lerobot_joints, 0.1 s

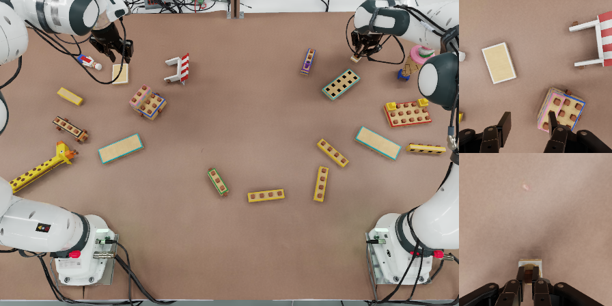R joints 7 45 -7 -84 7 130 44, 718 -498 48, 0 1 -100, -71 -70 0, 13. L joints -12 12 0 -114 1 125 -2, 580 417 201, -1 0 -100, -18 -98 0, 50. Camera -89 23 1038, 35 1 -94, 0 -100 -1
{"right_j1.pos": 6.8, "right_j2.pos": 45.5, "right_j3.pos": -6.8, "right_j4.pos": -84.5, "right_j5.pos": 6.7, "right_j6.pos": 130.2, "right_j7.pos": 44.1, "right_grip.pos": 14, "left_j1.pos": -11.6, "left_j2.pos": 11.6, "left_j3.pos": 0.1, "left_j4.pos": -113.8, "left_j5.pos": 1.1, "left_j6.pos": 125.4, "left_j7.pos": -1.6, "left_grip.pos": 56}

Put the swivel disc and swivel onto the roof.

{"right_j1.pos": 7.1, "right_j2.pos": 37.1, "right_j3.pos": -7.7, "right_j4.pos": -88.2, "right_j5.pos": 5.6, "right_j6.pos": 125.4, "right_j7.pos": 43.5, "right_grip.pos": 0, "left_j1.pos": -11.6, "left_j2.pos": 11.6, "left_j3.pos": 0.1, "left_j4.pos": -113.8, "left_j5.pos": 1.1, "left_j6.pos": 125.4, "left_j7.pos": -1.6, "left_grip.pos": 55}
